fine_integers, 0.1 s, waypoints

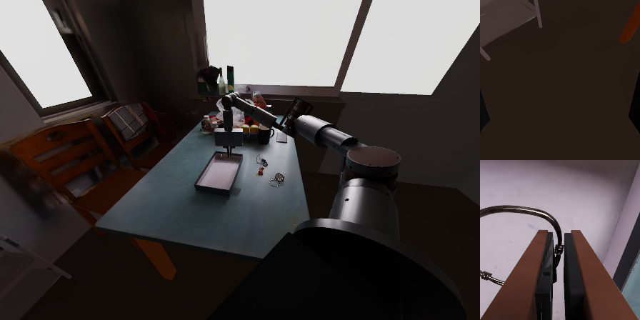R 719 -487 87, 0 0 -100, -69 -73 0, 4. L 666 462 -240, 76 1 -66, 1 -100 0, 72. Base. Head -41 36. Camera 129 -49 567, 61 -53 -58, -66 -75 0
71941,-48658,8750,29165,-11566,2,424,66565,46205,-24047,-28534,-144,-13025,7191,0,0,0,-7126,6198

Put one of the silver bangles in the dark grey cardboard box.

72277,-47404,8828,29134,-11663,-123,0,66559,46193,-24040,-28523,-172,-13071,7191,2,2,8,-7065,6199
